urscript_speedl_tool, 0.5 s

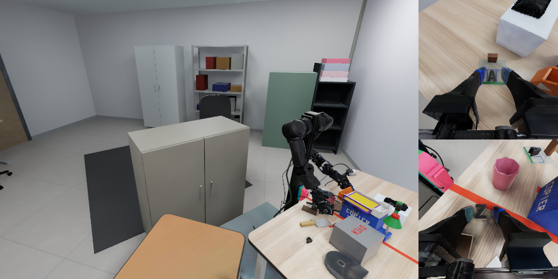R 675 827 941, 40 57 72, 88 -1 -47, 37. L 914 778 1040, 77 57 -30, -35 -1 -94, 31. Camera 843, 0 39 92, 100 0 0

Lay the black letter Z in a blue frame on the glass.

speedl(in_tool([-0.001, -0.002, 0.001, 0.02, 0.00, 0.01]), a=5) # right
rq_move(222) # right
speedl(in_tool([0.000, 0.000, 0.000, 0.00, 0.00, 0.00]), a=5) # left
rq_move(170) # left
